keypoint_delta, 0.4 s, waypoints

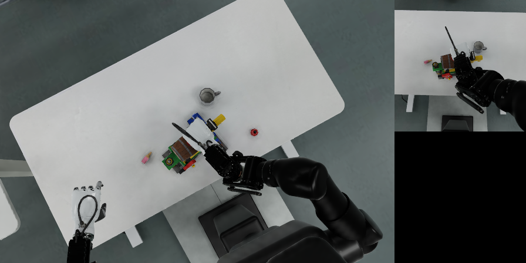R -8 1229 103, -31 91 -26, -64 1 77, 70, tips -69 117 185, -61 196 192, -65 125 143, -84 131 131, -103 137 120. L -291 1139 -76, 32 93 21, -14 -18 97, 52, tips 38 104 195, 40 187 209, 45 124 155, 66 127 146, 87 134 139. Camera 1395, 0 99 11, 100 0 0

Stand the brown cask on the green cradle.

R498502500472500534528500466t500500500i500499500 L500499501500500505501502495t500501500i500499500
